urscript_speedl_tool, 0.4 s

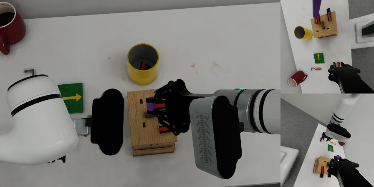R 25 566 218, -66 68 31, -11 -50 86, 14. L -156 670 183, -15 97 17, -1 17 -99, 27. Camera 795, 0 92 39, 100 0 0

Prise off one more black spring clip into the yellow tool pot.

speedl(in_tool([0.000, 0.000, 0.000, 0.00, 0.00, 0.00]), a=5) # right
rq_move(254) # right
speedl(in_tool([0.132, -0.051, -0.155, 0.43, 0.96, 0.04]), a=5) # left
rq_move(140) # left
